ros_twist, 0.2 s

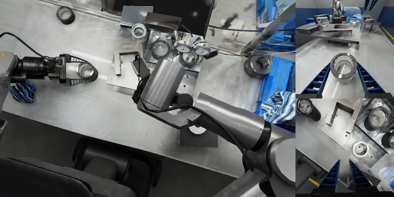R 335 -103 184, 12 12 -99, 71 -71 0, 29. L 371 196 58, 33 -88 -34, -94 -35 0, 74. Camera 225 -126 881, 13 4 -99, 28 -96 0

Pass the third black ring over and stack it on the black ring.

right_twist: {linear: {x: 0.000, y: 0.000, z: 0.000}, angular: {x: 0.00, y: 0.00, z: 0.00}}
right_gripper: {position: 0.029}
left_twist: {linear: {x: 0.000, y: -0.006, z: 0.000}, angular: {x: 0.00, y: 0.00, z: 0.00}}
left_gripper: {position: 0.032}
